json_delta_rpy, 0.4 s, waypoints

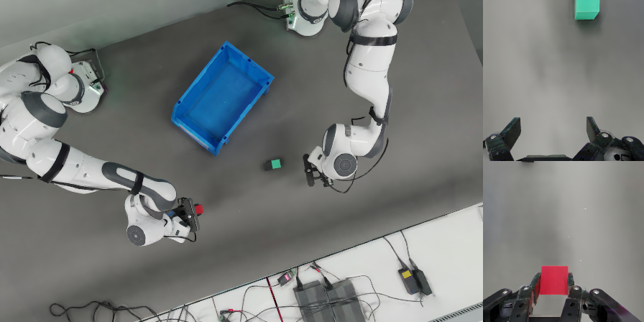R 631 -195 88, 0 43 -90, 100 -4 -2, 35. L 633 345 93, 2 3 -100, -99 14 -1, 85. Camera 563 22 1403, -5 2 -100, 32 95 0

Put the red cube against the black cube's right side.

{"right": {"position": {"x": -2.7, "y": 53.8, "z": 10.0}, "rotation": {"roll": -0.3, "pitch": -0.4, "yaw": 1.6}, "grip": 0.00}, "left": {"position": {"x": -10.9, "y": -0.9, "z": 9.6}, "rotation": {"roll": -1.3, "pitch": 1.6, "yaw": -0.5}, "grip": 1.00}}
